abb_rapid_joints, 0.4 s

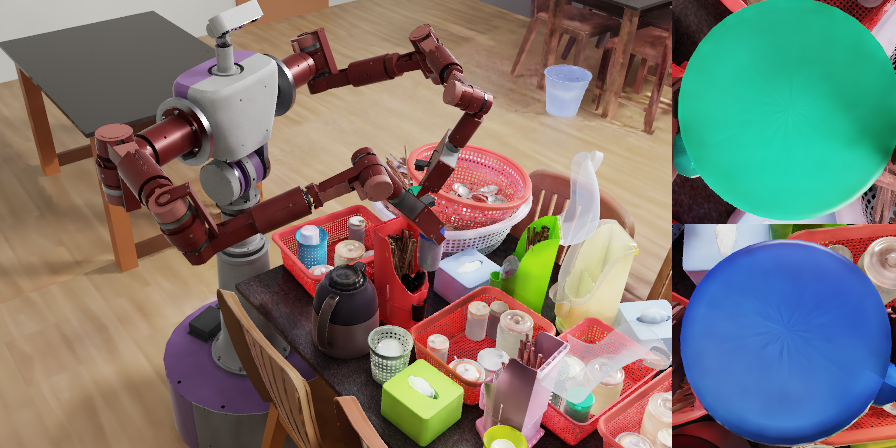R joints -1 67 22 -72 94 74 -19, 632 -67 342, 25 56 -79, 91 -41 0, 59. L joints -23 84 22 -55 -143 100 116, 505 124 295, -42 -13 -90, -32 95 1, 59. Camera 1214 -1296 1281, -46 68 -56, 83 56 0
T_ROB_R: MoveAbsJ [-1.5,66.7,22.2,-71.7,93.5,74.4,-18.7], vmax, fine, tool0;
T_ROB_R: g_MoveTo 59.5;
T_ROB_L: MoveAbsJ [-23.1,84.3,22.4,-54.9,-143.0,100.2,115.7], vmax, fine, tool0;
T_ROB_L: g_MoveTo 58.9;

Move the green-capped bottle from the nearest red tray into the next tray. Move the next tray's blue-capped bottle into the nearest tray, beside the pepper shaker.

T_ROB_R: MoveAbsJ [7.0,61.9,20.2,-87.8,98.7,75.8,-5.3], vmax, fine, tool0;
T_ROB_R: g_MoveTo 53.4;
T_ROB_L: MoveAbsJ [-23.4,81.6,27.0,-52.3,-148.1,84.1,83.5], vmax, fine, tool0;
T_ROB_L: g_MoveTo 52.4;
